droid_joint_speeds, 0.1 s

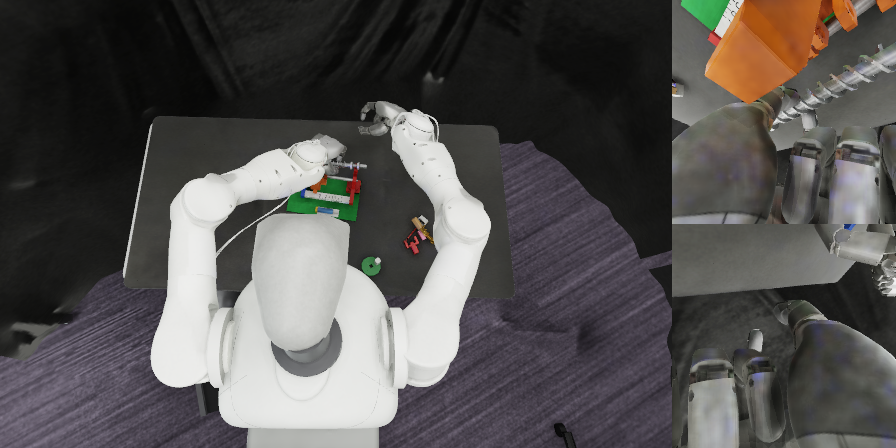R joints 77 -29 7 45 -70 12 0, 654 -151 140, 8 62 -78, -97 23 8, 28, tips -39 -80 196, -36 -115 195, -17 -77 100, 3 -78 93, 23 -84 83. L joints 98 -6 -36 64 -63 4 -18, 541 -75 90, 0 -14 -99, 98 -21 3, 13, tips -41 84 194, -40 106 195, -20 75 101, 1 77 96, 18 80 85. Camera -9 -42 1240, 30 -2 -95, -2 -100 1

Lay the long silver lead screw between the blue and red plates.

[0.00, 0.00, 0.00, 0.00, 0.00, 0.00, 0.00, 0.69, 0.000, 0.000, 0.000, 0.000, 0.000, 0.000, 0.000, 0.000, 0.000, 0.000, 0.000, 0.000, 0.000, 0.000, 0.000, -0.01, 0.12, -0.02, -0.12, 0.02, 0.15, -0.04, 1.00, 0.000, 0.000, 0.000, 0.000, 0.000, 0.000, 0.000, 0.000, 0.000, 0.000, 0.000, 0.000, 0.000, 0.000, 0.000]
